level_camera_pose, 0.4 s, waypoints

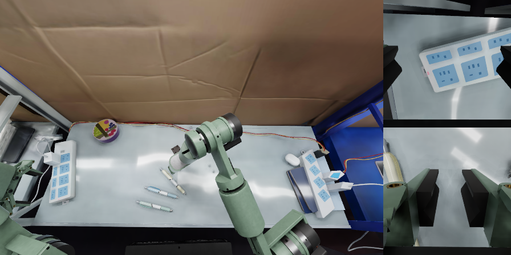R -27 615 165, -12 98 14, 83 2 56, 20. L -494 567 72, 0 100 1, -3 -1 100, 75. Camera 654, 2 88 47, 100 -2 0
R493654291488598514583502556020 L376642268500600501497499600075

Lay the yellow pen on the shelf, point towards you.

R487656276485598513569501572022
